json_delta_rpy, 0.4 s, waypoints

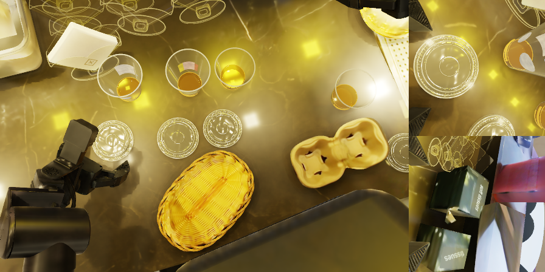R 485 -347 280, 80 18 -57, 23 -97 2, 103. L 333 216 4, 31 -32 -90, -70 -71 1, 103. Camera 166 29 902, 15 -5 -99, -30 -95 0

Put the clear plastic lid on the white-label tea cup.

{"left": {"position": {"x": 32.1, "y": -26.4, "z": -5.1}, "rotation": {"roll": 0.0, "pitch": -0.5, "yaw": -0.2}}}
